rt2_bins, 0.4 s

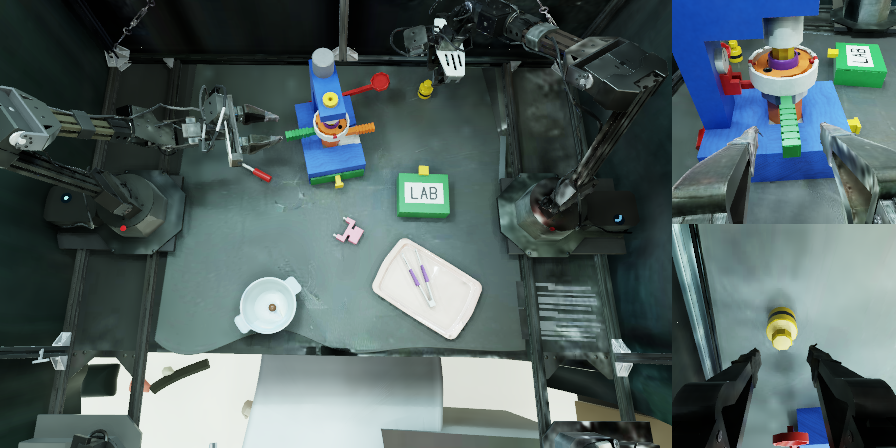R 335 -222 76, -4 19 -98, -99 -11 2, 39. L 147 144 150, 21 -96 -21, -98 -21 0, 40. Camera -300 20 983, 27 -1 -96, 1 -100 1

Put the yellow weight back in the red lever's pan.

0 127 129 124 127 127 128 96 128 128 128 128 128 128 95
